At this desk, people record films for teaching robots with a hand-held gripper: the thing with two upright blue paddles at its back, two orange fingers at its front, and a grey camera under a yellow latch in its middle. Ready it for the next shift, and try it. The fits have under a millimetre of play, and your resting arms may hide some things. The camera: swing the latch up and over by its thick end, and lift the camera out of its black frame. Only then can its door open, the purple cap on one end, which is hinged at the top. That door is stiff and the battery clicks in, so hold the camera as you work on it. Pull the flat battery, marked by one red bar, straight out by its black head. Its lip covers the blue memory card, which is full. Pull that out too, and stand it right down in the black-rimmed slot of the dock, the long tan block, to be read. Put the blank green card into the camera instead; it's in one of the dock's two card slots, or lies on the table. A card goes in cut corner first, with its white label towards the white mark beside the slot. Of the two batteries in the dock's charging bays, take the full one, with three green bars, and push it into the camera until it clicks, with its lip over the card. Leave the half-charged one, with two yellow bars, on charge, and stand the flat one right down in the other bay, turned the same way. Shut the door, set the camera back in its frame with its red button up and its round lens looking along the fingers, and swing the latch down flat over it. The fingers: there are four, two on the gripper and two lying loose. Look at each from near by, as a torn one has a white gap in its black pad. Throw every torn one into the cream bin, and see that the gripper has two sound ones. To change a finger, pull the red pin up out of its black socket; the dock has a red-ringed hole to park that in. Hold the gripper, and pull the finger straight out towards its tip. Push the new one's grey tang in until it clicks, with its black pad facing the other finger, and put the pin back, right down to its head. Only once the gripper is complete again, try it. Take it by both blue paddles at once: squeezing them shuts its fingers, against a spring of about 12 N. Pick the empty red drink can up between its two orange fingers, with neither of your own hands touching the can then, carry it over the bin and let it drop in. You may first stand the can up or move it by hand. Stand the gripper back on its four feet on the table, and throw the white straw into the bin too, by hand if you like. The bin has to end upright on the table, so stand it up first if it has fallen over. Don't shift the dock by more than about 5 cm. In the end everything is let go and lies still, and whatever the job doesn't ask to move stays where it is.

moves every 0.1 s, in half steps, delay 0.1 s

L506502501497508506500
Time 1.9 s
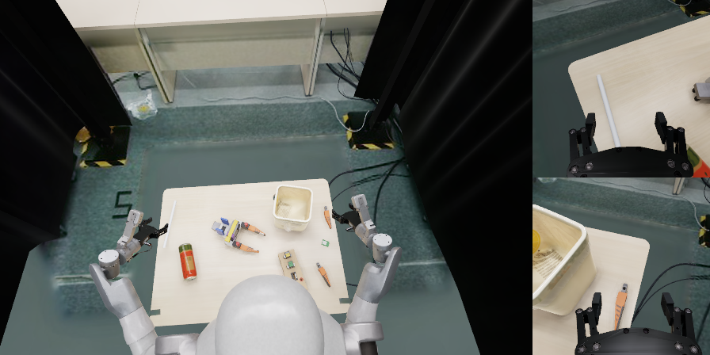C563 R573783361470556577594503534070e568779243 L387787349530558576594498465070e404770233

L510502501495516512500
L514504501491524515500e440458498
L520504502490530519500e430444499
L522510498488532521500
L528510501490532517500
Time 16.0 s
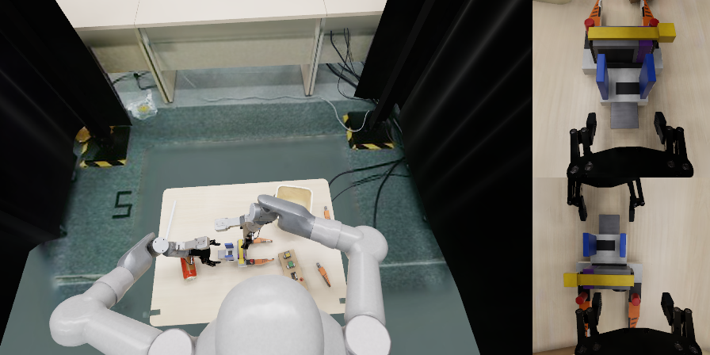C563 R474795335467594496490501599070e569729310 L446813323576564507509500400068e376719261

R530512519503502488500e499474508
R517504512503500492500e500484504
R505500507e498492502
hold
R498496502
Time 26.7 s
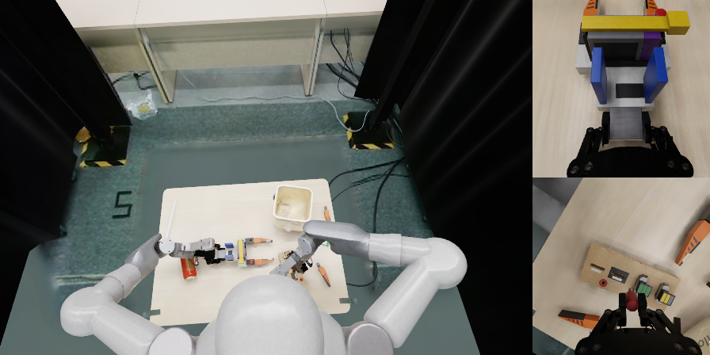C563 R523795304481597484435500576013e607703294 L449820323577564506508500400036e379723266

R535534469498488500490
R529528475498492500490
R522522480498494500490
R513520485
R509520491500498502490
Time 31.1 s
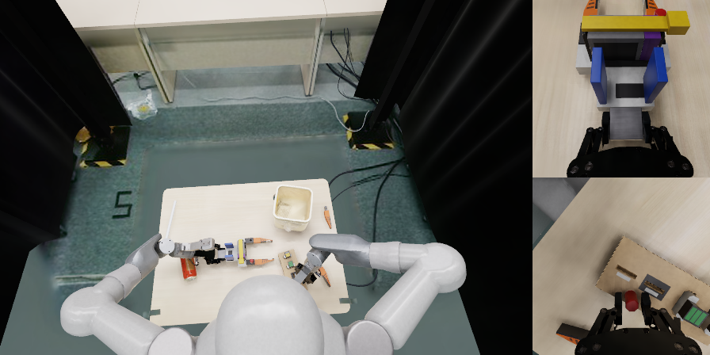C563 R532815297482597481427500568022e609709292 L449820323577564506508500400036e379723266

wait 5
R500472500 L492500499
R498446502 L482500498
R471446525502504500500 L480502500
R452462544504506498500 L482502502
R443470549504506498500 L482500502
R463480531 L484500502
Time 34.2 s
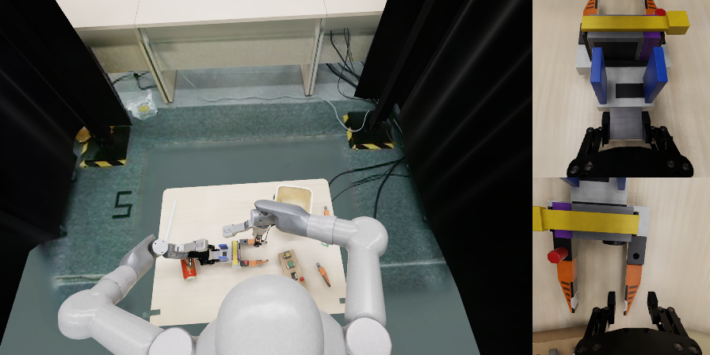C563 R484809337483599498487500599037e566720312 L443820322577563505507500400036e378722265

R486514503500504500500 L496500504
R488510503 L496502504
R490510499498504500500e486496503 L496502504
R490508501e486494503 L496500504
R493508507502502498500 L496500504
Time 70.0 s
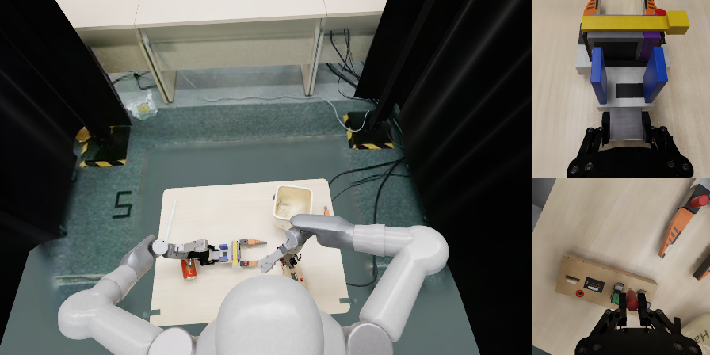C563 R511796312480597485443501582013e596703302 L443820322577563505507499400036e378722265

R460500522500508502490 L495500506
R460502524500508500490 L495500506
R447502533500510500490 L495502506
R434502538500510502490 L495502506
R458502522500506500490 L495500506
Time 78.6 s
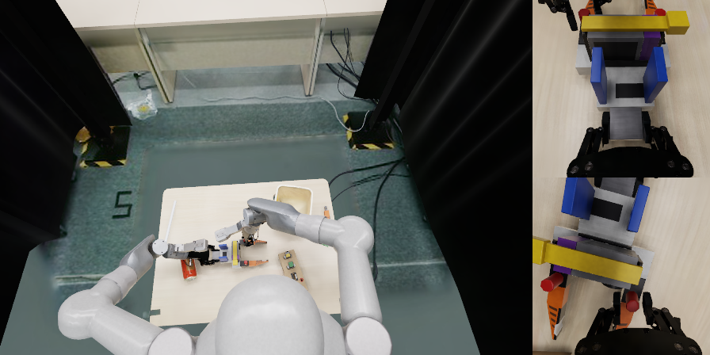C563 R473813336476597490467501595026e557721312 L443820322577563505507499400036e378722265

R507434493 L495500506
R508418483 L495500506
R508440459 L495500506
R509472443 L495500506
R510490441 L495500506
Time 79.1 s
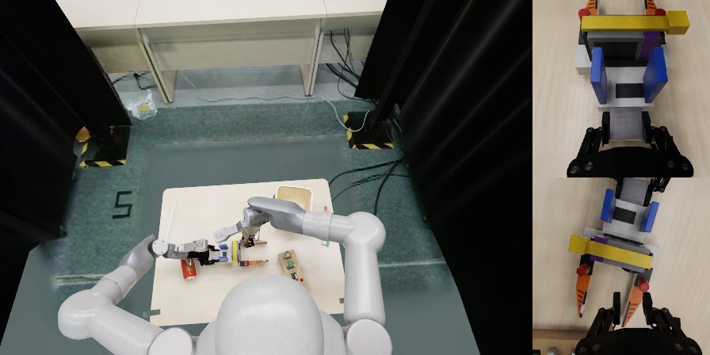C563 R475800330476597491468501595026e563714313 L443820322577563505507499400036e378722265

R509506449 L495500506
R506518454 L495500506
R506520458 L495500506
R505516468 L495502506
R504512474 L495502506
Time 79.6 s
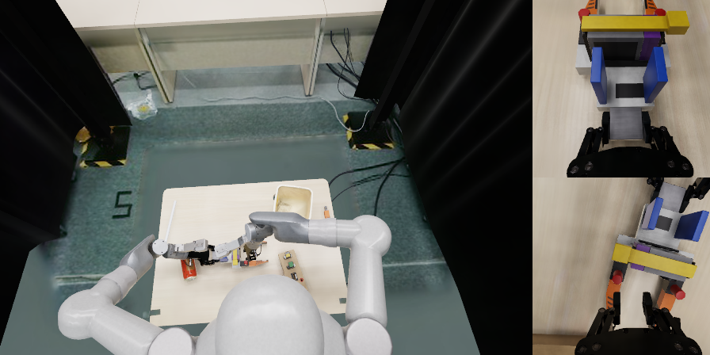C563 R477802318476597491467501594026e568717312 L443820322577563505507499400036e378722265

R502514482 L495500506
R499514490 L495500506
R499514494 L495500506
R499514494e494494501 L495500506
R499516494e492492503 L495500506
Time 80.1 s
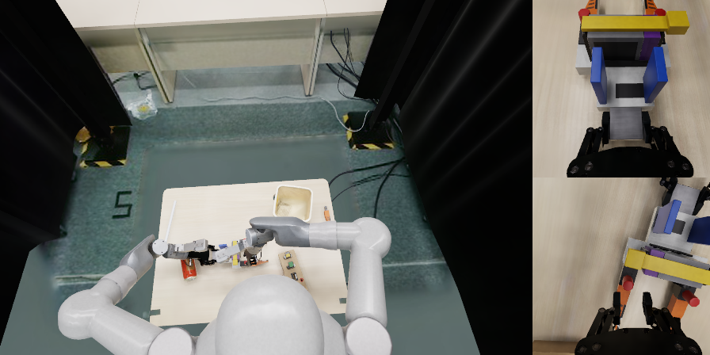C563 R477805315476596490468501595026e568720312 L443820322577563505507499400036e378722265

R500512500 L495500506
R500510500 L495500506
R500506498 L495502506
R500504498 L495500506
L495500506
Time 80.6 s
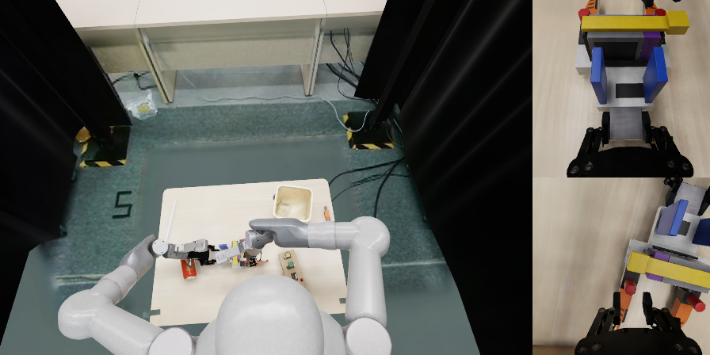C563 R476807314476597491468501595026e567720312 L443820322577563505507499400036e378722265

L495500506
L495500506
L495500506
L495500506
L495500506
L495500506
L495500506
L495500506
L495500506
L495502506
R498510498 L495500506
R496520498 L495500506
R496520498 L495500506
R496514498 L495500506
R496510500 L495500506
R496512500 L495500506
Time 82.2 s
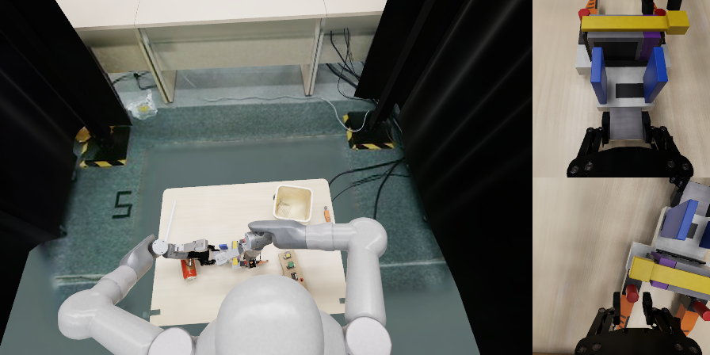C563 R476811313476597490468501595026e566722312 L443820322577563505507499400036e378722265

R496512500 L495500506
R496512500e492494503 L495500506
R496510500e492490503 L495500506
R500504504 L495500506
R500498504 L495502506
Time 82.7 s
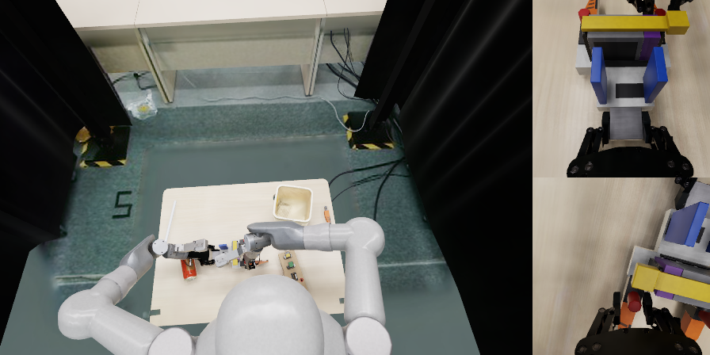C563 R475814313476597490467502595026e564722312 L443820322577563505507499400036e378722265

R500498504 L495500506
R500498504 L495500506
R500498504 L495500506
R500498504 L495500506
R500498504 L495500506
L495500506
L495500506
L495500506
L495500506
L495502506
L495500506
R500498500500500500474 L495500506
R500500500500500500474 L495500506
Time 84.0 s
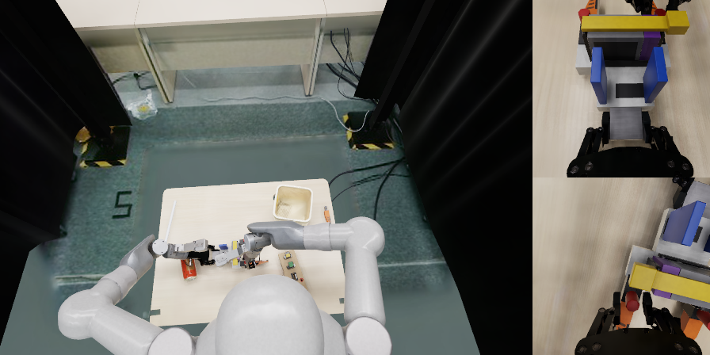C563 R475814313476597490468501595020e564721312 L443820322577563505507499400036e378722265

R500500498500500500485 L495500506
R500500498500500500487 L495500506
R500500498500500500487 L495500506
R500500498500500500487 L495500506
R500484498 L495500506
R500468498 L495500506
R504444498500498500490 L495500506
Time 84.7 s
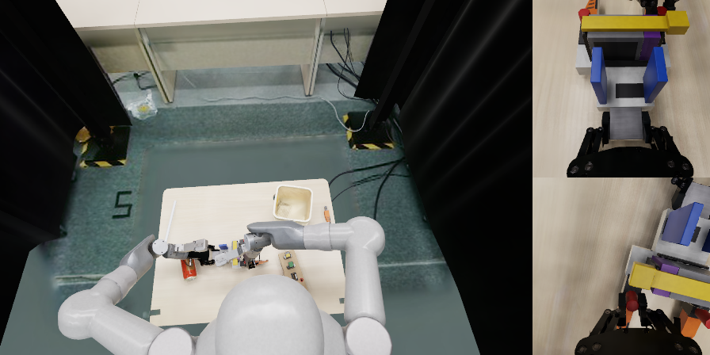C563 R475812313476597491468501595014e565720312 L443820322577563505507499400036e378722265

R510428497500496500490 L495500506
R535442493500488500490 L495500506
R555462489502478500490 L495500506
R570474486502476498490e551444491 L495500506
R545482492502486498490 L495500506
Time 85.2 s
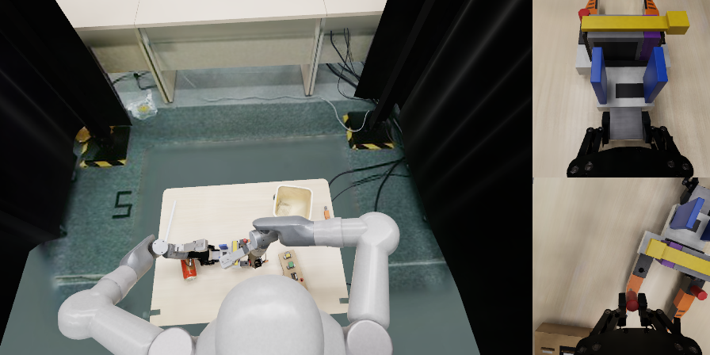C563 R483799311477597488457501590014e572710312 L443820322577563505507499400036e378722265

R547488492502486498490 L495500506
R560490482500478500490 L495500506
R572490483500476498490 L495500506
R572494483502476498490 L495502506
R572498483500476500490 L495500506
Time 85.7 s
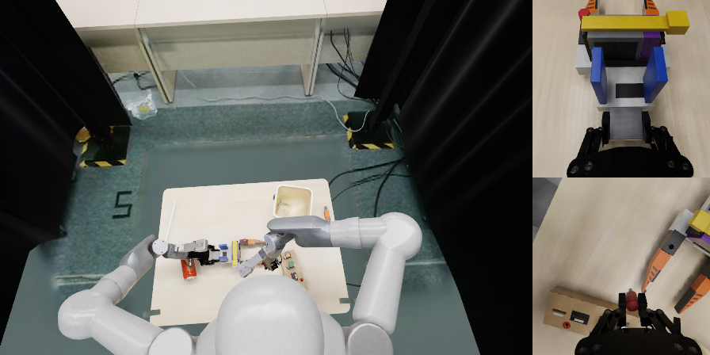C563 R497796307480597485441501580014e583701309 L443820322577563505507499400036e378722265

R574500481500476500490 L495500506
R572506483500476500490 L495500506
R570510478500476500490 L495500506
R572512481500476498490 L495500506
R543506488498486498490 L495500506
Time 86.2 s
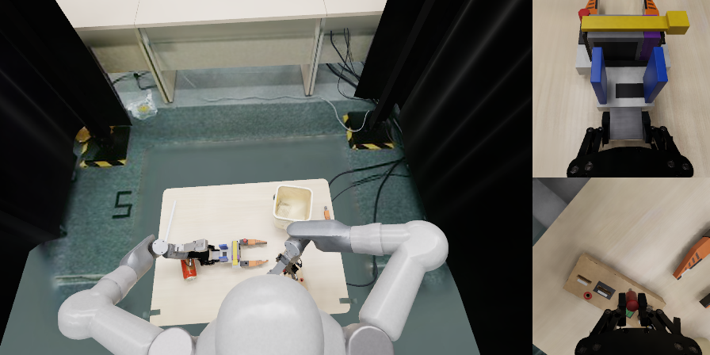C563 R515798302484597481423500564014e595697302 L443820322577563505507499400036e378722265

R539510490498488500490 L495500506
R547516486500484502490 L495500506
R552518483498484500490 L495500506
R542514486498486500490 L495500506
R531510491500490500490e526516482 L495500506
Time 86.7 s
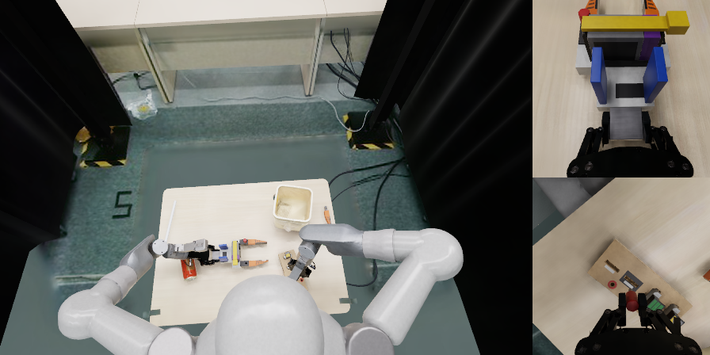C563 R526801299486597478415500553014e602697297 L443820322577563505507499400036e378722265

R521514494e519520488 L495500506
R509518491498498500490 L495500506
R507516493 L495500506
R506514497500496500490 L495500506
R506514497 L495500506
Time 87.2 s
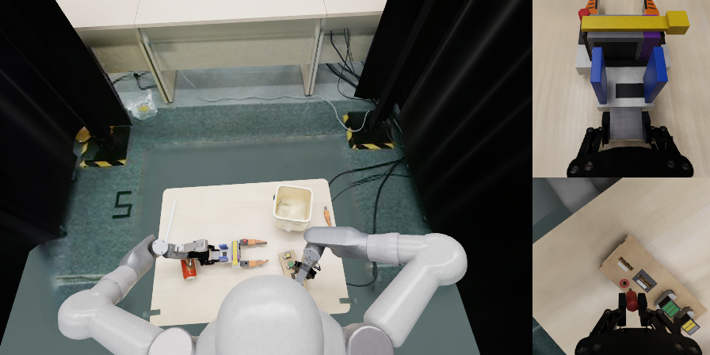C563 R530805298488597478413500549014e605700295 L443820322577563505507499400036e378722265

R507514495e509520495 L495500506
R509514495498498500490e511522493 L495500506
R504510496 L495500506
R502506498 L495500506
L495500506
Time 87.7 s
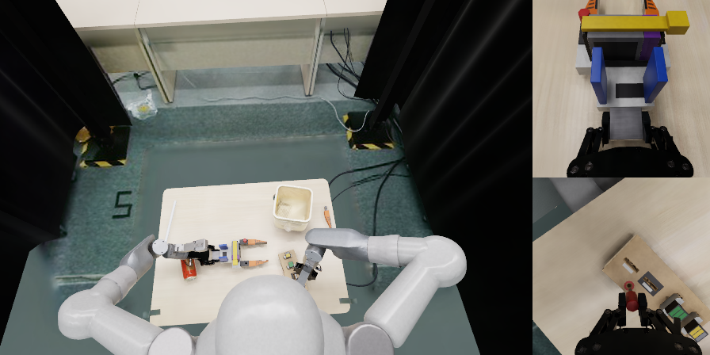C563 R532807297488597477412500547014e606702295 L443820322577563505507499400036e378722265

L495500506
L495500506
L495500506
L495500506
L495500506
L495500506
L495500506
L495500506
L495500506
L495500506
L495500506
R500504498 L495500506
R500510498 L495500506
R500508498 L495500506
R500504496 L495500506
L495500506
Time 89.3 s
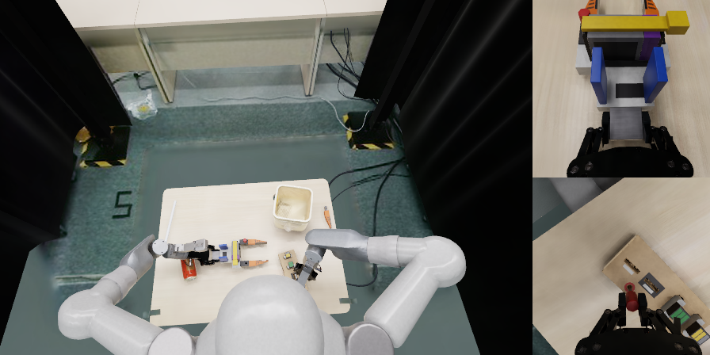C563 R532809297488597477412500547014e606703295 L443820322577563505507499400036e378722265

L495500506
L495500506
L495500506
L495500506
L495500506
L495500506
L495500506
L495500506
L495500506
L495500506
L495500506
R500502500 L495500506
R500506500 L495500506
R500508500 L495500506
R502506502 L495500506
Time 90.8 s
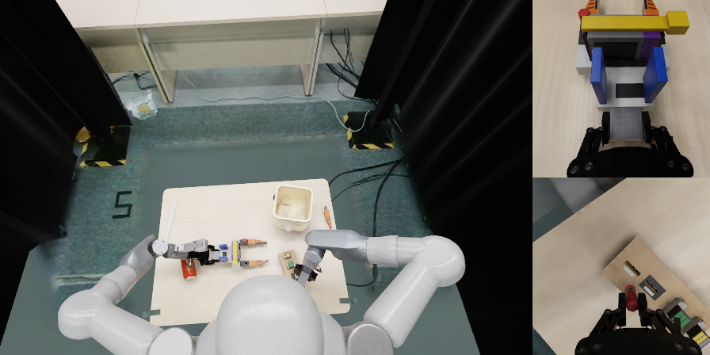C563 R532809296488597477412500547014e605704295 L443820322577563505507499400036e378722265

R502508502e506514497 L495500506
R500512502e504516496 L495500506
R500508500 L495500506
L495500506
L495500506
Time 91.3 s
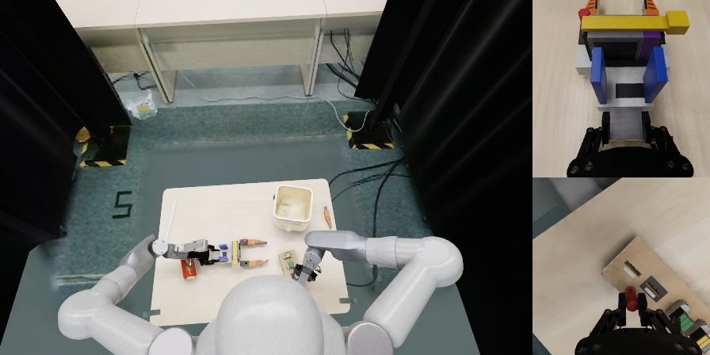C563 R532811297488597477412500547014e606706295 L443820322577563505507499400036e378722265

L495500506
L495500506
L495500506
L495500506
L495500506
L495500506
L495500506
L495500506
L495500506
L495500506
R500506500 L495500506
R500510500 L495500506
R500514500 L495500506
R500514500 L495500506
R500512500 L495500506
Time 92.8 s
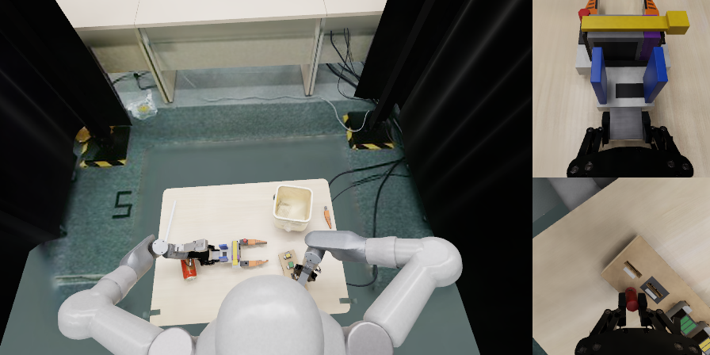C563 R532813297488597477412500547014e605707295 L443820322577563505507499400036e378722265

R500510500 L495500506
R500510500 L495500506
R500506500502500500514 L495500506
R500504500502500500509e504508496 L495500506
R500502498500500500506 L495500506
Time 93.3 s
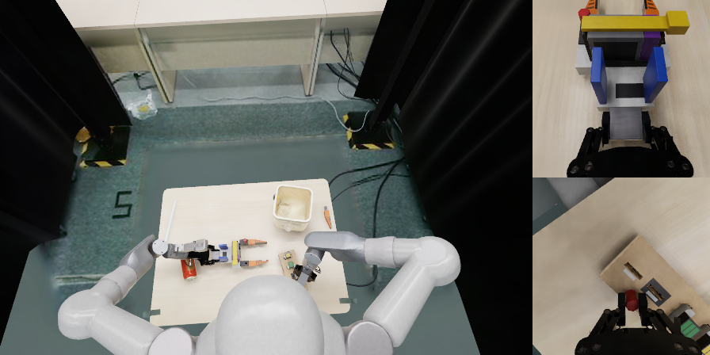C563 R532815297488597477412500547019e605708295 L443820322577563505507499400036e378722265

L495500506
L495500506
L495500506
L495500506
L495500506
L495500506
L495500506
L495500506
L495500506
L495500506
L495502506
L495500506
L495500506
L495500506
L495500506
L495500506
R498474502 L498500504
R496446502 L502500500
R466450517502506500500
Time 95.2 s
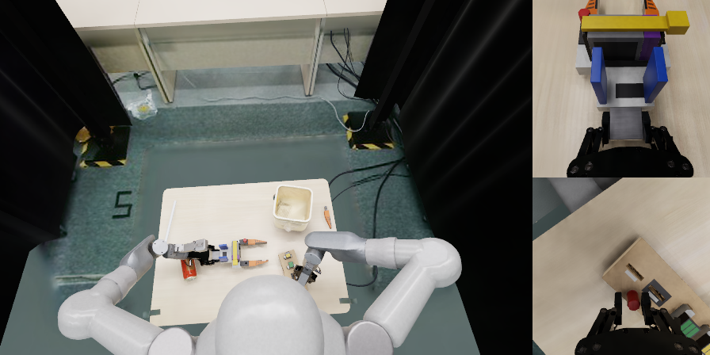C563 R532812296488596476412501548022e605708295 L443820322577563506508500400036e378722264

R443470527504514500500
R433478528504514500500
R457488514500506502500
R455494514500514502516
R442496521500526500516
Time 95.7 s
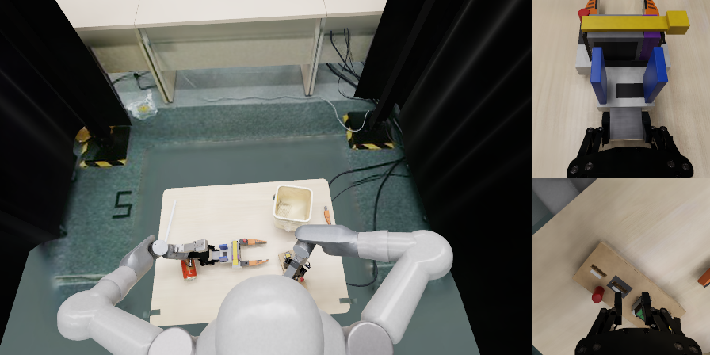C563 R520805301485597479418500557025e600706300 L443820322577563506508500400036e378722264

R444496519502522500510
R446500517500524502500
R440502518500534502500
R438504520500536502500
R440504516498536504500
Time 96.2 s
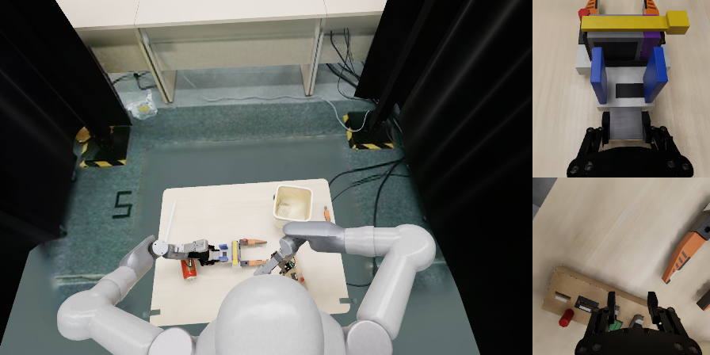C563 R506805307479597485437499578038e592711304 L443820322577563506508500400036e378722264

R446508515498536504500
R451512513496536504500
R455514510495536506500
R457516510495536506500
R461516506495534506500
